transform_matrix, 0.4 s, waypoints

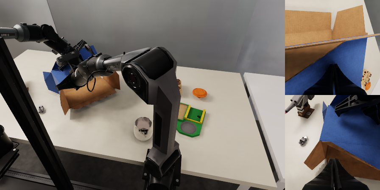R 241 88 173, 43 62 -66, 82 -57 1, 0. L 406 127 158, 45 -37 -81, 61 -54 58, 0. Camera -316 -294 630, 75 15 -64, 20 -98 1
right matrix: 0.373 0.820 0.435 0.241 0.541 -0.573 0.616 0.088 0.754 0.005 -0.657 0.173; gripper: 0.000
left matrix: 0.651 0.611 0.450 0.406 0.759 -0.536 -0.370 0.127 0.015 0.583 -0.812 0.158; gripper: 0.000

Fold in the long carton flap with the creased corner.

right matrix: 0.375 0.819 0.434 0.263 0.542 -0.574 0.614 0.098 0.752 0.005 -0.659 0.181
left matrix: 0.651 0.631 0.422 0.401 0.759 -0.542 -0.361 0.129 0.001 0.555 -0.832 0.147
